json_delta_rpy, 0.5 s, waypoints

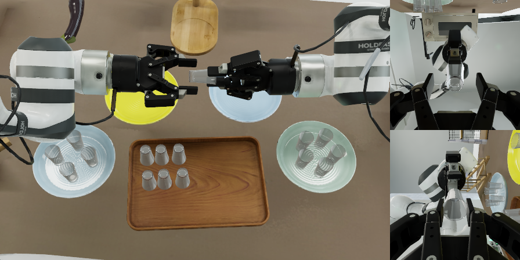R 475 -18 193, -9 100 1, -1 0 -100, 33. L 473 20 194, 9 -99 -7, 100 9 0, 67. Camera -16 3 850, 49 1 -87, 6 -100 2

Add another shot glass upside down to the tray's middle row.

{"right": {"rotation": {"roll": 0.0, "pitch": -0.1, "yaw": 0.0}, "grip": 0.00}, "left": {"position": {"x": 0.2, "y": -6.3, "z": 0.4}, "rotation": {"roll": -4.1, "pitch": -0.2, "yaw": 0.0}}}
